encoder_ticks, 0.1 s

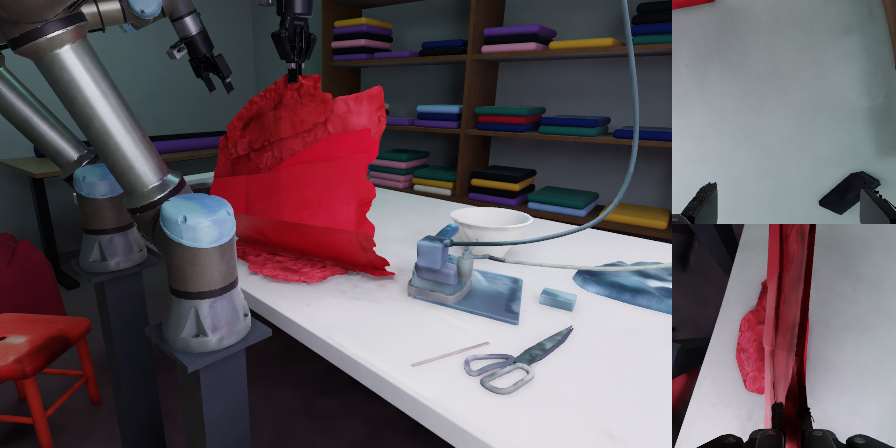R joints 82 -115 92 -69 -86 68, 305 -123 445, 4 7 -100, 96 26 5, 9. L joints 73 -126 113 -104 -81 -16, 378 300 414, 47 3 -88, -4 100 1, 88. Camera -328 -879 411, 68 68 -29, 71 -71 0
2985,735,3095,1268,1064,2817,9,2884,619,3331,861,1124,1870,88

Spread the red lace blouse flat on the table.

2991,752,3080,1258,1065,2830,0,2884,619,3331,861,1124,1870,88
